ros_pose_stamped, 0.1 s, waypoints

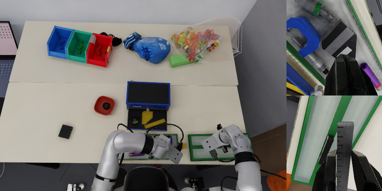R 235 -297 109, 2 0 -100, 91 42 2, 16. L 198 -60 61, 1 -2 -100, -87 50 -2, 0. Camera 63 20 1018, 37 0 -93, 3 -100 2
right_pose: {position: {x: 0.2347, y: -0.2969, z: 0.1093}, orientation: {x: 0.538, y: 0.843, z: 0.007, w: 0.009}}
right_gripper: {position: 0.0157}
left_pose: {position: {x: 0.1979, y: -0.0600, z: 0.0610}, orientation: {x: -0.501, y: 0.866, z: -0.010, w: 0.002}}
left_gripper: {position: 0.0000}

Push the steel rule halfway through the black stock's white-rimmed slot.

right_pose: {position: {x: 0.2328, y: -0.2989, z: 0.1078}, orientation: {x: 0.538, y: 0.843, z: 0.006, w: 0.005}}
right_gripper: {position: 0.0000}
left_pose: {position: {x: 0.1997, y: -0.0577, z: 0.0605}, orientation: {x: -0.505, y: 0.863, z: -0.005, w: 0.008}}
